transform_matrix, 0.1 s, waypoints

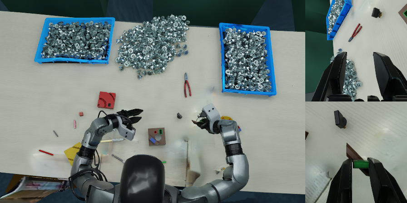R 318 -201 67, 30 51 -81, 56 -78 -28, 18. L 312 54 148, 43 -80 -42, -51 18 -84, 34. Camera 42 -8 1158, 31 1 -95, 7 -100 1
right matrix: 0.771 0.563 0.297 0.318 0.370 -0.777 0.510 -0.201 0.518 -0.283 -0.807 0.067; gripper: 0.018
left matrix: -0.748 -0.507 0.427 0.312 -0.576 0.177 -0.798 0.054 0.329 -0.843 -0.425 0.148; gripper: 0.034

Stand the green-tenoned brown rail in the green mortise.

right matrix: 0.833 0.519 0.191 0.297 0.212 -0.619 0.756 -0.158 0.511 -0.589 -0.626 0.092; gripper: 0.000
left matrix: -0.873 -0.201 0.444 0.308 -0.487 0.325 -0.811 0.045 0.018 -0.924 -0.382 0.184
